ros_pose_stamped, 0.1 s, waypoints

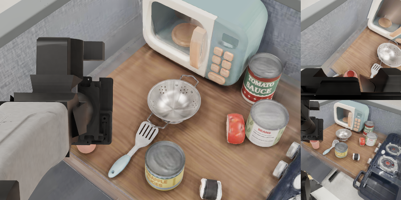R 213 174 44, 49 39 -78, 63 -78 0, 57. Camera 8 -142 615, 46 39 -80, 64 -77 0
pose: {position: {x: 0.2132, y: 0.1736, z: 0.0444}, orientation: {x: -0.890, y: -0.312, z: -0.314, w: 0.110}}
gripper: {position: 0.0568}

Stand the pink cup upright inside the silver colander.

pose: {position: {x: 0.2129, y: 0.1745, z: 0.0450}, orientation: {x: -0.889, y: -0.315, z: -0.312, w: 0.113}}
gripper: {position: 0.0392}
